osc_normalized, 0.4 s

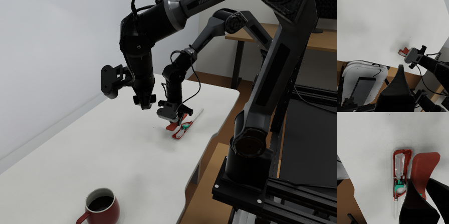R 296 -1 52, 0 -13 -99, 100 -8 1, 29. L 286 242 293, 21 -47 -86, 48 -71 51, 54. Camera -15 738 611, 35 -76 -54, -91 -42 0

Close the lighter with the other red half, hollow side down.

[0.001, -0.003, -0.001, -0.005, -0.001, 0.004, 0.58, 0.000, 0.000, 0.000, 0.000, 0.000, 0.000, -0.10]
